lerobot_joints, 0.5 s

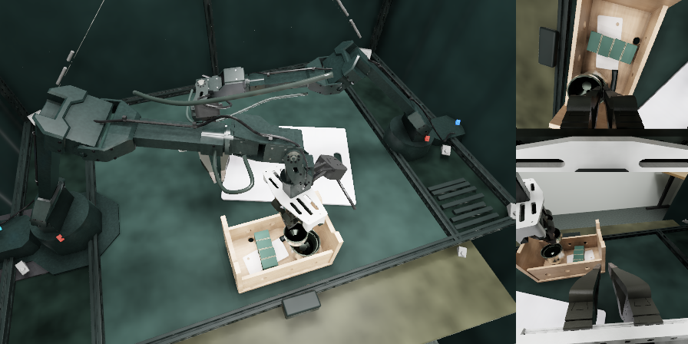R joints -16 51 -43 71 95 -98, -59 106 154, -94 11 -32, 11 99 0, 13. L joints -18 28 -22 -7 80 -31, -194 -9 122, -13 -3 -99, 97 22 -14, 3. Camera -461 150 705, 56 -19 -81, -31 -95 1
{"right_j1.pos": -16.0, "right_j2.pos": 51.4, "right_j3.pos": -42.5, "right_j4.pos": 70.8, "right_j5.pos": 95.3, "right_j6.pos": -98.1, "right_grip.pos": 23, "left_j1.pos": -18.2, "left_j2.pos": 28.2, "left_j3.pos": -22.3, "left_j4.pos": -7.4, "left_j5.pos": 80.2, "left_j6.pos": -31.4, "left_grip.pos": 5}

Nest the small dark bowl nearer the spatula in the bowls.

{"right_j1.pos": -16.0, "right_j2.pos": 51.4, "right_j3.pos": -42.5, "right_j4.pos": 70.8, "right_j5.pos": 95.3, "right_j6.pos": -98.1, "right_grip.pos": 23, "left_j1.pos": -17.2, "left_j2.pos": 31.2, "left_j3.pos": -26.4, "left_j4.pos": -8.1, "left_j5.pos": 79.9, "left_j6.pos": -30.3, "left_grip.pos": 0}
